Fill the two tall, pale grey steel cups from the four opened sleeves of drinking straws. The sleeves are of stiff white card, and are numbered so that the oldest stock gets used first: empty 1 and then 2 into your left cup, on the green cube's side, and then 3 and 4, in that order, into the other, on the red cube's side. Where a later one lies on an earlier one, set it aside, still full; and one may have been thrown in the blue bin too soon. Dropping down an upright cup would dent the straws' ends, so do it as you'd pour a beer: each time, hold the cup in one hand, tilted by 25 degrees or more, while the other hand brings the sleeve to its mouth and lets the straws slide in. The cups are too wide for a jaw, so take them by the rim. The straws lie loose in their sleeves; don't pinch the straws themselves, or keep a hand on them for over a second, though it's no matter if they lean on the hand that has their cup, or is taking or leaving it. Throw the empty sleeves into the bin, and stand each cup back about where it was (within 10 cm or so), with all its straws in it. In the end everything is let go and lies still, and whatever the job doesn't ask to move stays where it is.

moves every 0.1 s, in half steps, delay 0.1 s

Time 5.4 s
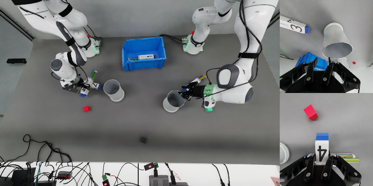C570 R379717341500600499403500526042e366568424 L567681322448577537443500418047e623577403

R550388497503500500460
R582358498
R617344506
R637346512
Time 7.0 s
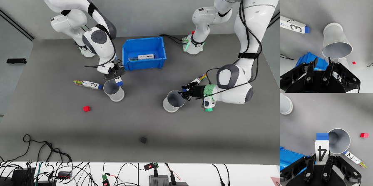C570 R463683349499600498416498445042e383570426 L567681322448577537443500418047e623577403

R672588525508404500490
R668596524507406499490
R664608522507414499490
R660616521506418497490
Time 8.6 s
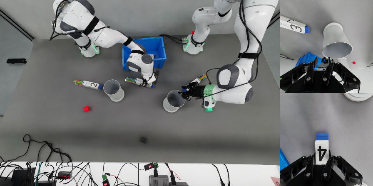C570 R508728355499600499472499404061e413604400 L567681322448577537443500418047e623577403

R508456506501494499500
R507432507
R501426510
R496428515504496501500
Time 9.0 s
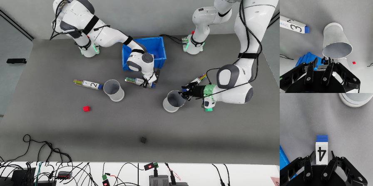C570 R510723353501600498473498404066e412603401 L567681322448577537443500418047e623577403

R491448520506496503500
R490468521508496503500
R490482524508496503500
R491490522510498502500
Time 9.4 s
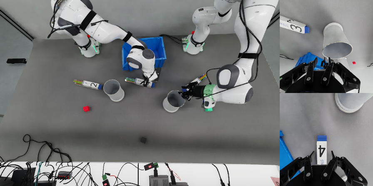C570 R510718353500600496473496404066e412600402 L567681322448577537443500418047e623577403

R494490523508498500500
R494490523508498500500
R494488520508498500500
R494488514
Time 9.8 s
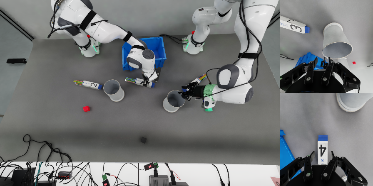C570 R510718355499600499474499403066e411600402 L567681322448577537443500418047e623577403

R494490508
R494494503
R496500501
R494504503
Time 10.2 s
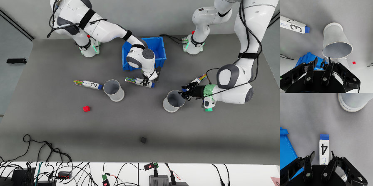C570 R509716355500600501474500403066e411599402 L567681322448577537443500418047e623577403

R497504503
hold
hold
hold
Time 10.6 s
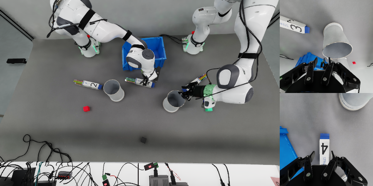C570 R509717356499600501474501403066e411599402 L567681322448577537443500418047e623577403

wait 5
R503488506
R503474511499498499500
R504434535499494499500
R503398558499490501500
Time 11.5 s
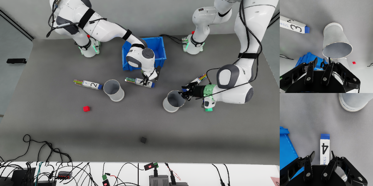C570 R510714357500600501475501403066e410597404 L567681322448577537443500418047e623577403

R506370584499484501500
R503358600499482504500
R507370619499478504500
R508390629499478504500
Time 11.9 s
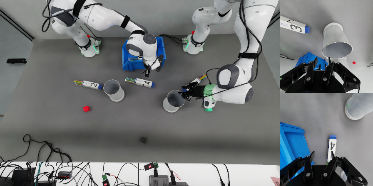C570 R513695371501600500483501401066e406588411 L567681322448577537443500418047e623577403

R509428644499476504500
R510458654499476504500
R506486661500476506500
R502500663499478504500
